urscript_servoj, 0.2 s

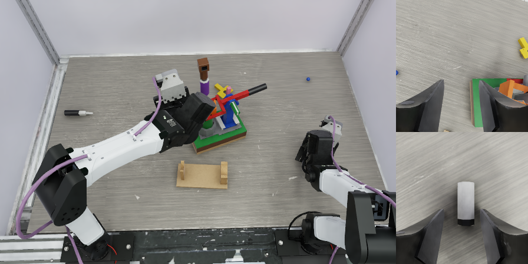R joints -3 68 16 10 19 16, 273 -363 25, 69 -36 -63, -46 -89 -1, 45. L joints -51 93 74 -28 -58 -47, 350 80 203, 88 25 -40, 30 -95 7, 43. Camera -182 16 959, 51 -1 -86, -3 -100 -1
servoj([-0.0444, 1.1875, 0.2819, 0.1811, 0.3356, 0.2873]) # right
rq_move(124) # right
servoj([-0.8956, 1.6302, 1.2913, -0.4895, -1.0066, -0.8242]) # left
rq_move(131) # left

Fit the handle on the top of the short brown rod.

servoj([-0.0520, 1.1923, 0.2637, 0.2015, 0.3319, 0.2723]) # right
rq_move(123) # right
servoj([-0.7622, 1.7022, 1.3756, -0.6181, -0.9300, -0.9078]) # left
rq_move(130) # left
